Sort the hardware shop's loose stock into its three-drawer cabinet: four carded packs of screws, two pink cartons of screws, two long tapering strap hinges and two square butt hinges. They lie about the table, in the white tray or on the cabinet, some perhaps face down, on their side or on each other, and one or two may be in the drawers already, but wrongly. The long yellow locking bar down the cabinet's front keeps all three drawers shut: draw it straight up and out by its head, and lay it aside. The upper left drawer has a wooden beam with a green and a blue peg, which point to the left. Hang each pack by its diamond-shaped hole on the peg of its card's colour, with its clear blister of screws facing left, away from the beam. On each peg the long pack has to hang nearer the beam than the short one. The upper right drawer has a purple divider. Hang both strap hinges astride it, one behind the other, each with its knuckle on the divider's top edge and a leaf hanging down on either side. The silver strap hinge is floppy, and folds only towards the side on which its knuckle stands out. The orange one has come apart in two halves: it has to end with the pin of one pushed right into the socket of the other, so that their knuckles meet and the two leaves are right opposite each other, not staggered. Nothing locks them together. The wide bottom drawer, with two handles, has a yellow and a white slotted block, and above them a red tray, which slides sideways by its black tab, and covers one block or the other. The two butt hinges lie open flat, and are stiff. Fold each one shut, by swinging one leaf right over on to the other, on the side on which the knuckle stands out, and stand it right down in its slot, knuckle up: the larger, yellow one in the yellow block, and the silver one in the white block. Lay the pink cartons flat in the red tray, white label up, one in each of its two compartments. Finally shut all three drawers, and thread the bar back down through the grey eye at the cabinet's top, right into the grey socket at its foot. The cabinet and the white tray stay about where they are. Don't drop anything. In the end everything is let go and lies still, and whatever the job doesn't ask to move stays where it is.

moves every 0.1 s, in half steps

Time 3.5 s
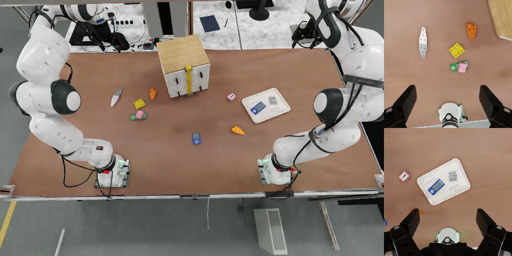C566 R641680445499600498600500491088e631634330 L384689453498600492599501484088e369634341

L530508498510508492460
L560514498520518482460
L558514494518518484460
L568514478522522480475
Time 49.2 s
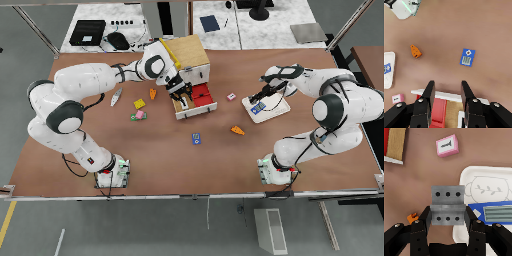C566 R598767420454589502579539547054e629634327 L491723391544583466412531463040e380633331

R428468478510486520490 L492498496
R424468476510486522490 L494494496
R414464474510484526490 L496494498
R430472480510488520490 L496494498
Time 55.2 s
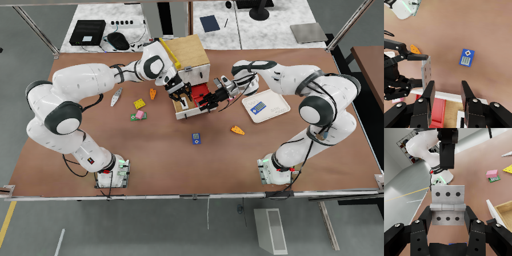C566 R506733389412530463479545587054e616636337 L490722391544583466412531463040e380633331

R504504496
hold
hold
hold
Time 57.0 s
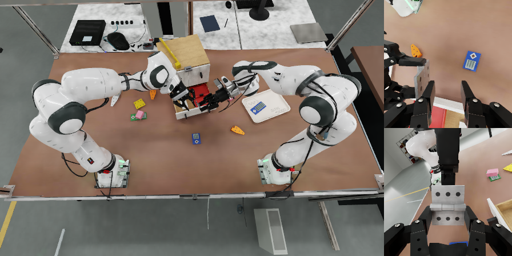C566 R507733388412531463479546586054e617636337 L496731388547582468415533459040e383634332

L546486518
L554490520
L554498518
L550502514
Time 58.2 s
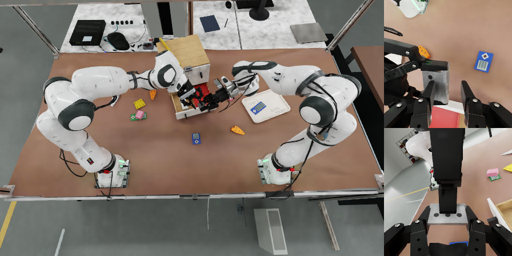C566 R507733388412531463479546587054e617636337 L506732390548582469415536461040e388636336

L516512498
L514510498
L512508498500498502485
L508506500500500502485
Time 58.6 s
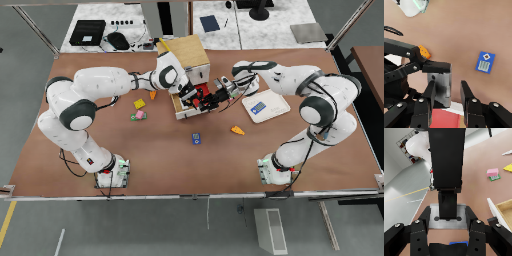C566 R507734388412531463479546586054e617636337 L508733390549582469415535460032e389637337

L504504500500500502486
R500498504 L496504500
R502498506 L492502502
R502498506 L492498502
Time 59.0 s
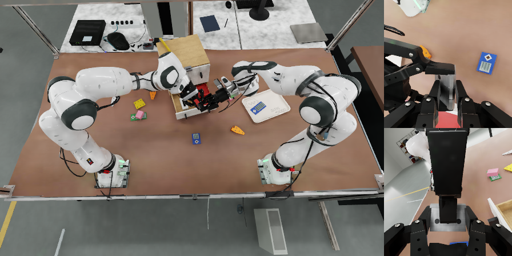C566 R507733388413531463479546586054e617636337 L509733389548582469415535460025e390637337

R502498506 L492498502
R502498504 L492498502
R502498504 L492498500
L492500500
L492500498500502502475
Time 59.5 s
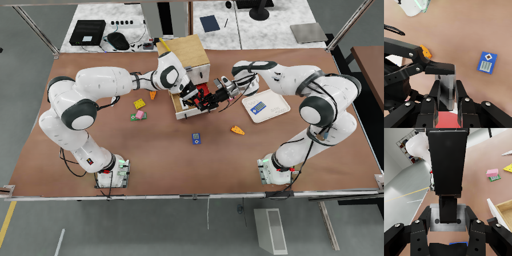C566 R507733389412531463479546587054e617636337 L509733390549582469415535460024e390637338

L492500498500502502475
L492500498500502502477
L498498498500500500489
L498498498500500500489
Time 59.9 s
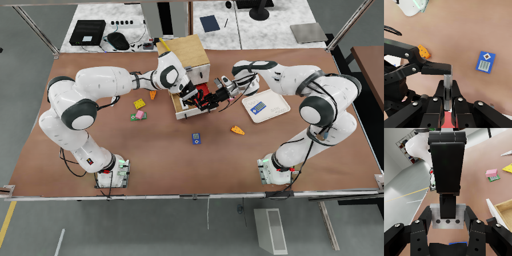C566 R507733389412530463479546587054e617636337 L508733390548582469415534460011e390637338

L498498498500500500489
hold
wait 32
R500504500500500500520
R500504500500500500520
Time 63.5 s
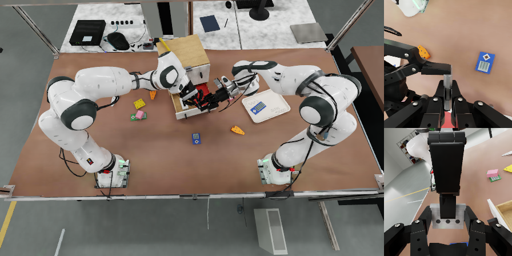C566 R507733388412530463479546586056e617636337 L508733389548582469415534461011e390637337

R500504500500500500520
R500502502500500500516
L504498500
L508496496
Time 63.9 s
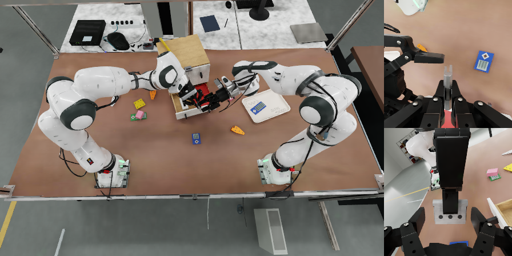C566 R507733388412531463479546586074e617636337 L507733390548582469415534460011e390637337

L510498496
L508498496
L508500498
L506500500
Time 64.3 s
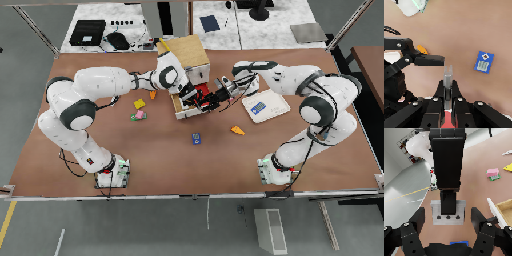C566 R507733388412531463479546586074e617636337 L507733389548582469415534460011e390637337

L506500502
L506500502
L504500502
L504500502
R524490512 L504500504
R550482524 L504500504
R566476528 L502500504
R582472534500502498514
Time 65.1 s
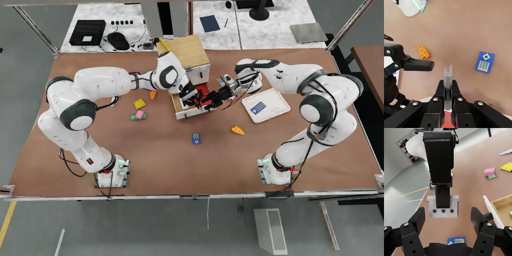C566 R512733393412531463479546587074e618636337 L507733389548582469415535460011e390637337

R588472536500504496514
R584474528500504494514
R574490526500510486500 L488520522506500504490
R564508524498516478500 L474538542514500510490
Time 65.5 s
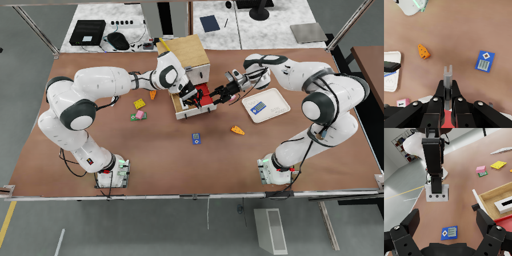C566 R524733401412534466483544588088e621636337 L507733391547583470415535461011e390637337

R556522524498520472500 L462554558520500514490
R554534524498522468500 L458564566522500516490
R556538524498524468500 L454568566522498516490
R556538524500526468500 L454568564522498516490
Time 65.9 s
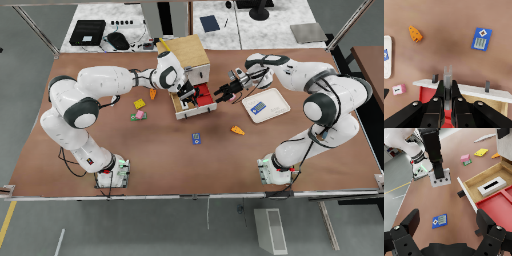C566 R530739408415547475499545589088e622635336 L501741401541589480412533466011e391638339

R558538526500526468500 L452568562524498518490
R558538524500526468500 L450566562524496518490
R558538524500526468500 L450564562524496518490
R556538524500526468500 L450564560522496516490
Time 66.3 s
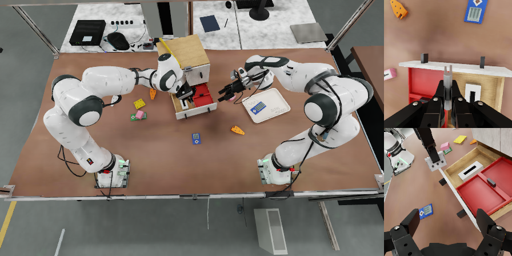C566 R537747415421560486516542589088e622635335 L494750412533594492409529470011e393639342

R556540524500526468500 L450564560522496516490
R554540524500526470500 L450566560522496516490
R554540526500526470500 L452566560524496516490
R556544528498528468500 L452568560524496516490
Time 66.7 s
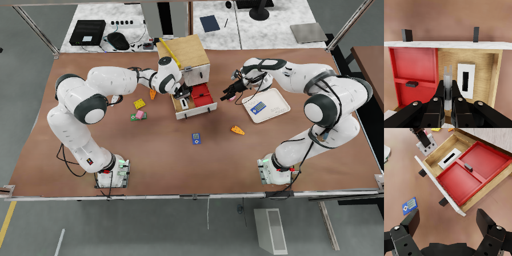C566 R544754421430571496532537587088e621635335 L487758422525597504407525473011e395641345

R554546530498528468500 L454566558522496516490
R554552534498528468500 L462576546518496514490
R554558538498528468500 L470586534514496510490
R550558536498526470500 L478588522510496506490
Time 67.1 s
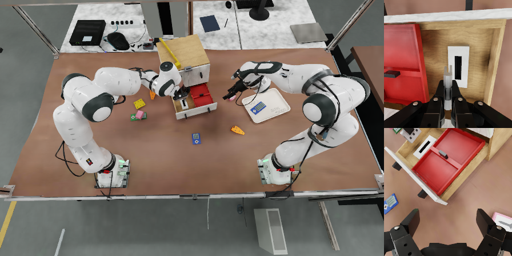C566 R552760428442581505548529583088e620636337 L482768430519597513406522475011e399644348

R550560540500528468500 L486566510506496504490
R552562544500528468500 L490540502
R542552540500526472500 L492516498
R542554544500526472500 L494500498
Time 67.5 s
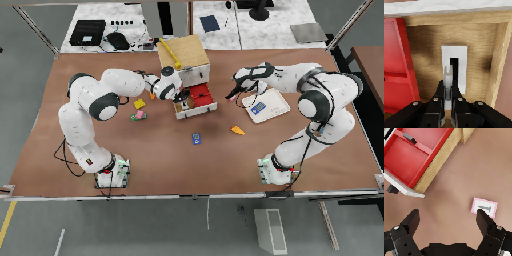C566 R560769434457589512562519576088e618637342 L481775431518597515405521476011e402647351

R538552546500526472500 L494498498
R536548546502526474500 L494498498
R522534534500520482500 L494498496
R518530530502518486500 L494498496
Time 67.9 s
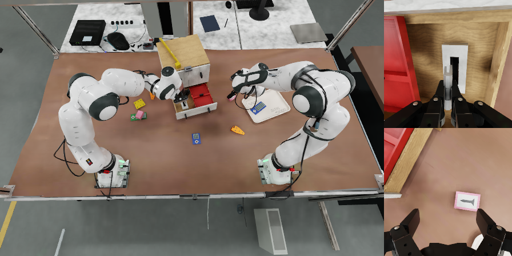C566 R566776440470594516570510570088e616639347 L481775431517597515406521474011e402647351

R516524528502516488500 L494498496
R516520526502516488500 L494498494
R514518522500514488500 L494498494
R512516518500514490500 L494498496
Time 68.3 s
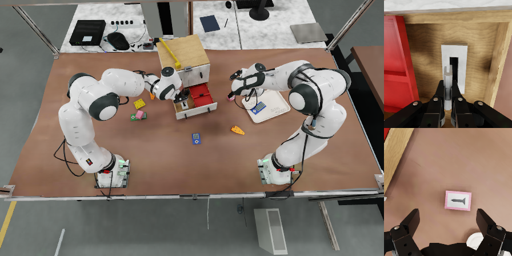C566 R569779443477596518574505567088e614641350 L480776431517597515406521474011e402647350

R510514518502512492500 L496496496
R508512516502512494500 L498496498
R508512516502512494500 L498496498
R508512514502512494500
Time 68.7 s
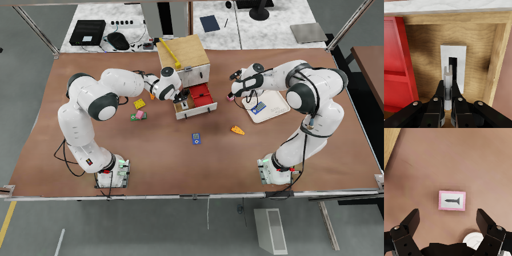C566 R570781445482596519577502564088e613642352 L480775431517597516406521474011e401646350

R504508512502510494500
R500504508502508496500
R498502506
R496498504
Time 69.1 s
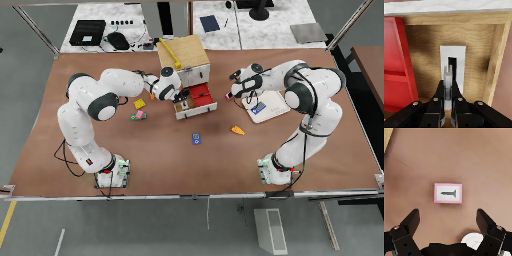C566 R571782446484597520578500563088e612642353 L480775430517597516406521474011e401646350

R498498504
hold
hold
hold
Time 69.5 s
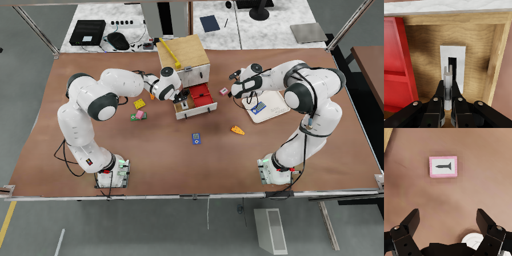C566 R571782446484597521579500561088e611642353 L480775430517597516406521474011e401646350

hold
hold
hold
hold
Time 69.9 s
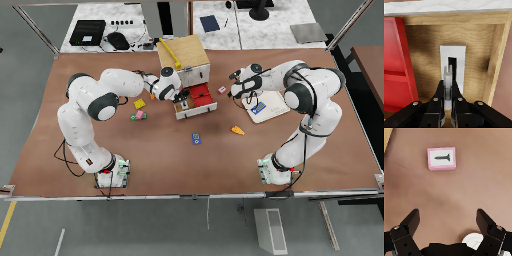C566 R571782446484597521579500561088e611642353 L480775430517597515406521474011e401646350

L502506502
L502512502
L500518502
L502524504
L502528504
L504530508
L506526508
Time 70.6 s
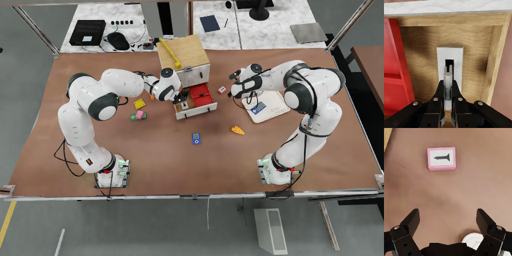C566 R571782446485597521579500561088e611642353 L479777430517597515406520474011e401646350

L506522508
L508516508
L508514508
L508512508
L508512508
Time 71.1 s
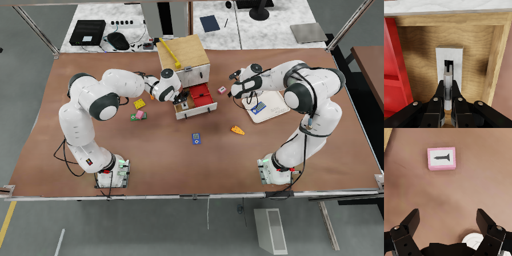C566 R571782446485597521579500561088e611642353 L479778430517597515406520474011e402647351

L508516508
L506520506
L506520506
L506518506
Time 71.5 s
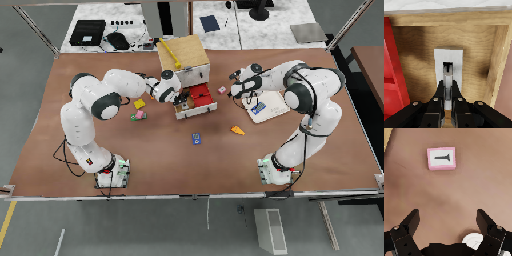C566 R571782446485597521579500561088e611642353 L479781430517597516406521474011e403648352

L506512506
L506506506
L504508500
L502508494
L502508490
L500508484
L498508478
L496508474
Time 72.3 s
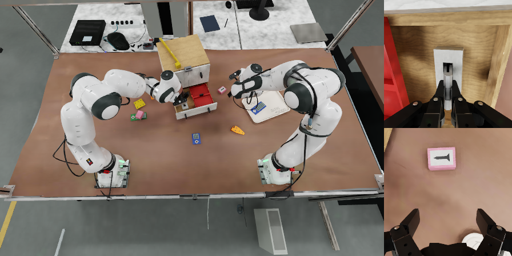C566 R571782446485597521579500561088e611642353 L479781430517597516406521474011e403648352

L496508474
L496508474
L496508474
L496508474
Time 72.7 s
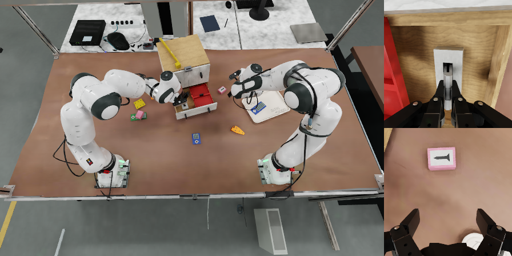C566 R571782446485597521579500561088e611642353 L479781430518597517406522474011e403648352

L498512476496500506490
L500514478494500508490
L502518478492500512490
L504520480490498516490
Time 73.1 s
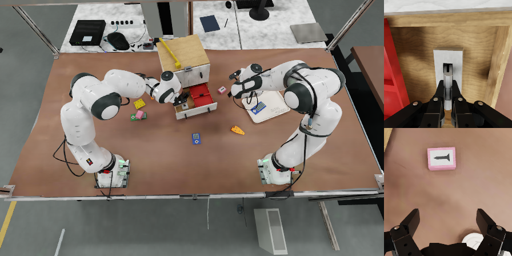C566 R571782446485597521579500561088e611642353 L479781430517597516406520474011e403648352

L504524482486498516490
L504526486484498516490
L504528488484498516490
L506532488484498516490
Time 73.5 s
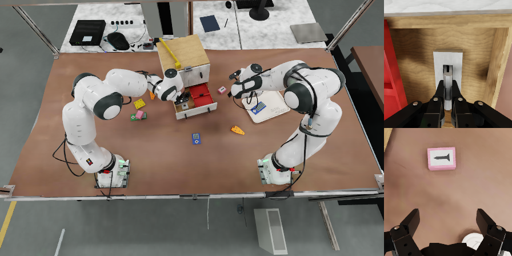C566 R571782446485597521579500561088e611642353 L480781430511599512405514473011e404650353

L506534490484498516490
L506536490484500516490
L508536490482500516490
L508532490482500514490
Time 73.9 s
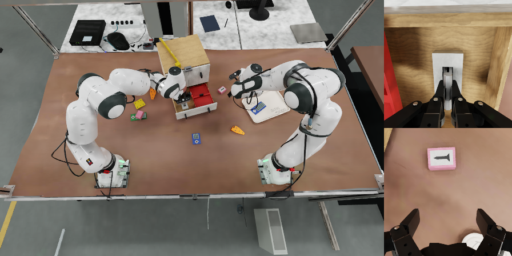C566 R571782446485597521579500561088e611642353 L480784430506600506404507472011e407652355

L506526488486500512490
L506518488490500508490
L506512488492500506490
L504512488494500504490
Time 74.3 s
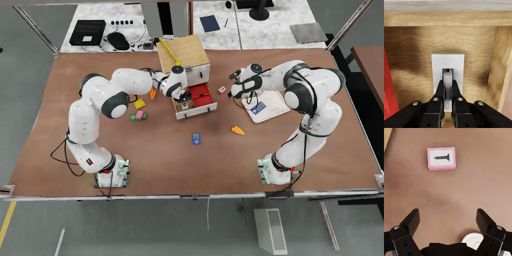C566 R571782446485597521579500561088e611642353 L480786430503600503404504472011e408654357

L504512488494500504490
L504512488494500504490
L504512488494500504490
L504512488
